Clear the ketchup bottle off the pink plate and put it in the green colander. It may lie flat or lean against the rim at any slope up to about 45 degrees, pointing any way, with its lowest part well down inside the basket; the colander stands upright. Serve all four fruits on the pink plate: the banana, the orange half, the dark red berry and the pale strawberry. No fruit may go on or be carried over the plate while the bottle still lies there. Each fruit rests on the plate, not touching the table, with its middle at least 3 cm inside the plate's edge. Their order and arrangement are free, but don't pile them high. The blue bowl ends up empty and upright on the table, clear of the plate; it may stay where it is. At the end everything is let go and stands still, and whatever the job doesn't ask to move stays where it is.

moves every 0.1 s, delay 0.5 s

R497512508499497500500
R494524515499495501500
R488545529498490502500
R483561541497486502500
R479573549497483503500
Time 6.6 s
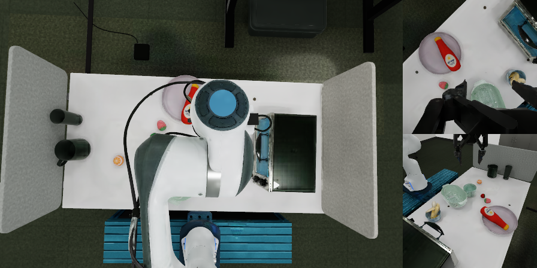C587 R515658260505600499573496431083e509576141

R477577554496482504500
R477576558497481505500
R477573559497481505500
R477572560497481506500
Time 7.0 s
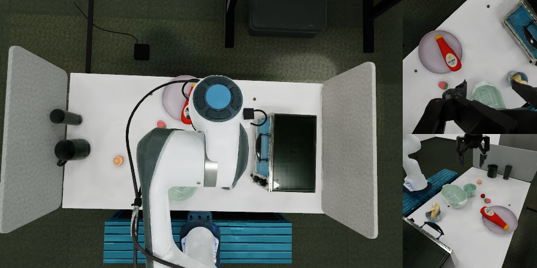C587 R513668264505600498577495436083e509578148

R476571560498482506500
R476572560498482506500
R476573559498483506500
R479574552499485505500
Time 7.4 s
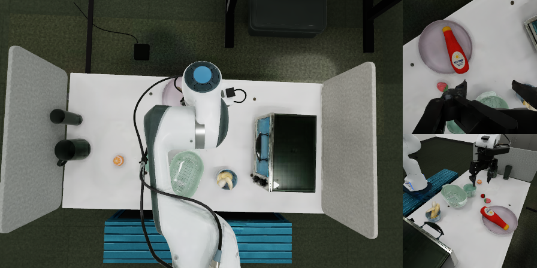C587 R507692277504600494587494452083e509587165

R483574545499488504500
R489561533500492503500
R494547525501495502500
R497524518502496501500
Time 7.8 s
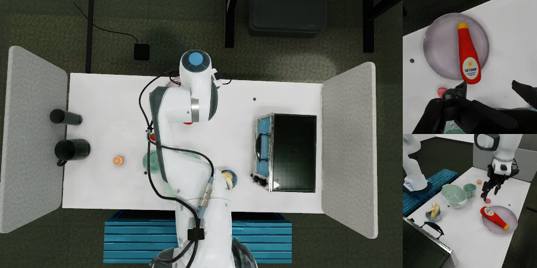C587 R501715291500600490595496468083e509602184

R498506513502497501500
R499495510502498501500
R499492508
R499493506
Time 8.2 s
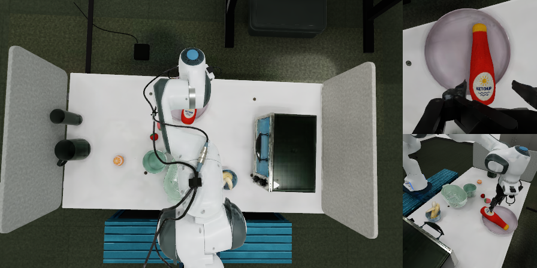C587 R497738299498599488597499476083e508619195

R499495504
R499497502
R500498501
hold
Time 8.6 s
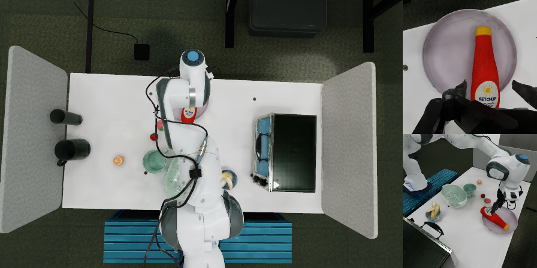C587 R497740301498599489597500477083e508624198

hold
hold
hold
hold
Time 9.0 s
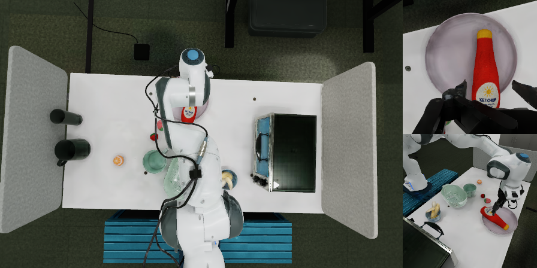C587 R496739303497599490598500478083e508624198

hold
hold
hold
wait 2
R501514500500498499500
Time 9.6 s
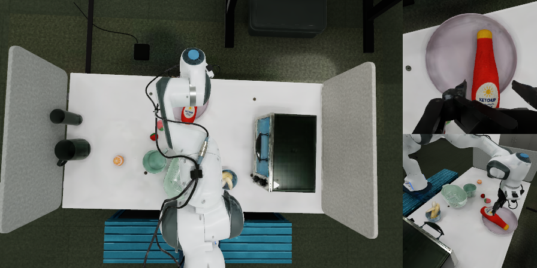C587 R497739302497599490598501479083e508625198

R502527500
R502542499
R502552500
R502551501
R501546501
R502534499
R502524498
R502513499502499499493
R502506499502499499493
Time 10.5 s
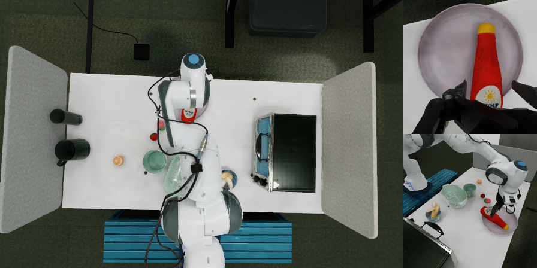C587 R497751300497599488598500480083e508629199

R502502500502499499493
R502501501
R502501500
R502502500
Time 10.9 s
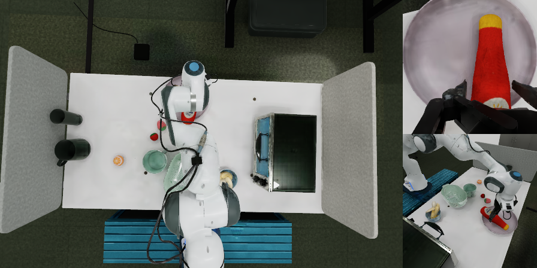C587 R497761299497599488598501480083e509633201

R502501499
R501500498
R501498497
R501496498
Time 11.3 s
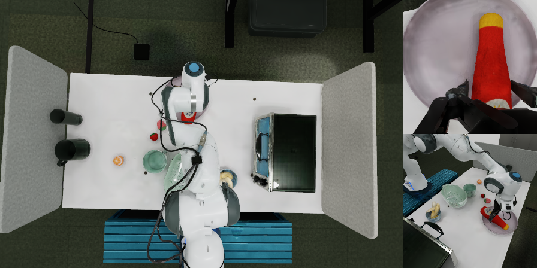C587 R497761300497599488598501480076e509634201

R501496498500500499460
R501496499500500499460
R501498499500500500460
R500501499500500500460
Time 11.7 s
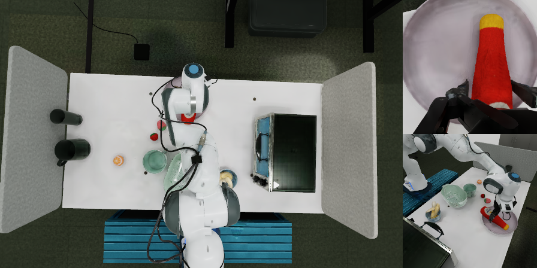C587 R497762300497599490598501481076e509633201

R501504499499500500460
R501503500500500500460
R501503500500500500460
R501503500500500500460
